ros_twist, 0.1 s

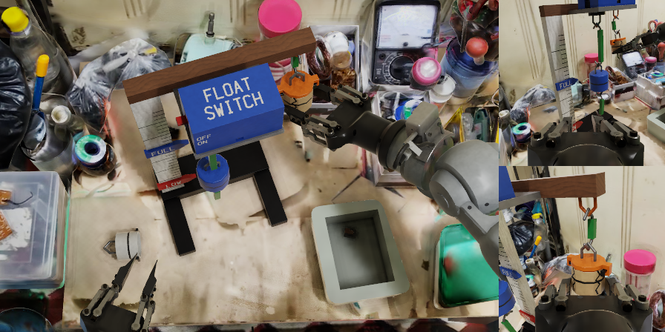R 572 -115 254, 62 69 -38, 71 -69 -10, 46. L 334 106 231, 88 -30 -36, -35 -93 -8, 28. Camera 121 -30 1148, 36 -2 -93, -4 -100 0

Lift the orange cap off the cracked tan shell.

right_twist: {linear: {x: -0.031, y: -0.012, z: 0.010}, angular: {x: -0.22, y: 0.50, z: -0.01}}
right_gripper: {position: 0.000}
left_twist: {linear: {x: -0.003, y: -0.103, z: 0.017}, angular: {x: 0.29, y: 0.41, z: -0.51}}
left_gripper: {position: 0.029}
